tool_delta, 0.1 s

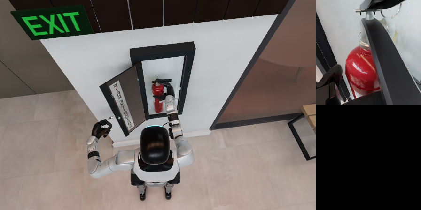R -19 996 665, -88 27 40, 42 1 91, 88, tips -18 31 133, -20 135 128, -48 46 59. L -294 1027 429, 97 -16 18, -18 2 98, 0, tips -1 80 121, 1 86 128, 45 45 60. Camera 1946, -2 87 48, 100 2 0

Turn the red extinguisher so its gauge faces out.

R498499500499499500461t502510501i502493501 L500500500500500500500t500500500i500500500
